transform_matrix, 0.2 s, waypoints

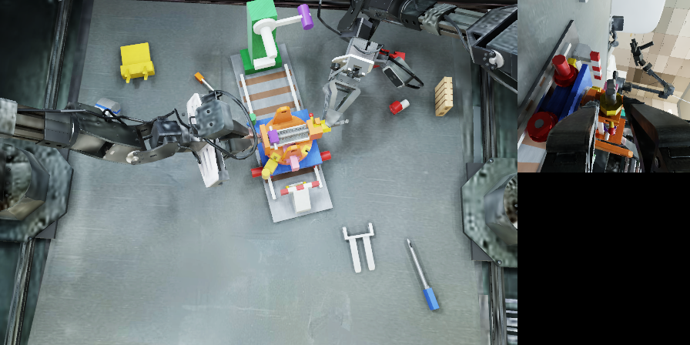R 131 -105 103, -93 24 -27, -29 -5 95, 21. L 87 23 114, 25 -85 -47, 96 29 -2, 0. Camera -184 7 948, 25 1 -97, 5 -100 1
right matrix: -0.210 -0.294 -0.932 0.131 -0.970 -0.055 0.236 -0.105 -0.120 0.954 -0.274 0.103; gripper: 0.021
left matrix: -0.150 0.957 0.249 0.087 0.442 0.290 -0.849 0.023 -0.885 -0.017 -0.466 0.114; gripper: 0.000

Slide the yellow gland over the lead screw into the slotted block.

right matrix: -0.231 -0.132 -0.964 0.130 -0.972 -0.008 0.235 -0.105 -0.039 0.991 -0.127 0.104; gripper: 0.000
left matrix: -0.150 0.957 0.249 0.086 0.442 0.290 -0.849 0.023 -0.885 -0.017 -0.466 0.114
